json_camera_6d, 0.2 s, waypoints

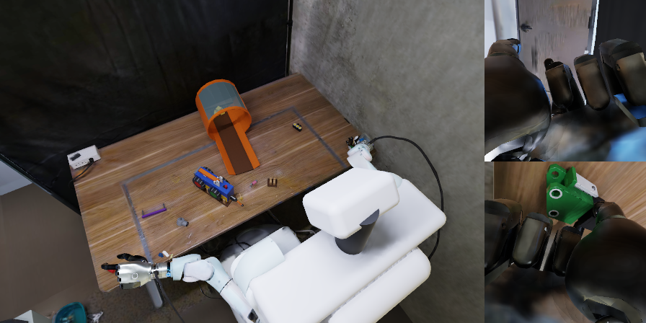R 590 -106 1527, -26 -17 95, -93 30 -20, 20, tips 36 -142 242, 38 -171 241, 32 -137 143, 51 -142 133, 63 -143 118. L -467 363 1037, -79 0 61, -58 33 -75, 36, tips -43 143 236, -44 189 236, -17 148 143, 1 156 132, 19 160 122. Camera 1249, 0 -55 -83
{"right": {"position": [0.590, -0.106, 1.527], "rotation": [0.251, 0.940, 0.231, -0.934, 0.298, -0.198], "gripper": 0.020, "thumb": [0.036, -0.142, 0.242], "index": [0.038, -0.171, 0.241], "middle": [0.032, -0.137, 0.143], "ring": [0.051, -0.142, 0.133], "little": [0.063, -0.143, 0.118]}, "left": {"position": [-0.467, 0.363, 1.037], "rotation": [0.197, 0.945, 0.261, -0.577, 0.327, -0.748], "gripper": 0.036, "thumb": [-0.043, 0.143, 0.236], "index": [-0.044, 0.189, 0.236], "middle": [-0.017, 0.148, 0.143], "ring": [0.001, 0.156, 0.132], "little": [0.019, 0.160, 0.122]}}

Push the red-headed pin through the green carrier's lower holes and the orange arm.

{"right": {"position": [0.590, -0.106, 1.527], "rotation": [0.252, 0.940, 0.231, -0.933, 0.299, -0.198], "gripper": 0.000, "thumb": [0.036, -0.142, 0.242], "index": [0.038, -0.171, 0.241], "middle": [0.032, -0.137, 0.143], "ring": [0.051, -0.142, 0.133], "little": [0.063, -0.143, 0.118]}, "left": {"position": [-0.489, 0.400, 1.068], "rotation": [0.430, 0.834, 0.346, -0.525, 0.543, -0.656], "gripper": 0.037, "thumb": [-0.043, 0.143, 0.236], "index": [-0.044, 0.189, 0.236], "middle": [-0.017, 0.148, 0.143], "ring": [0.001, 0.156, 0.132], "little": [0.019, 0.160, 0.122]}}
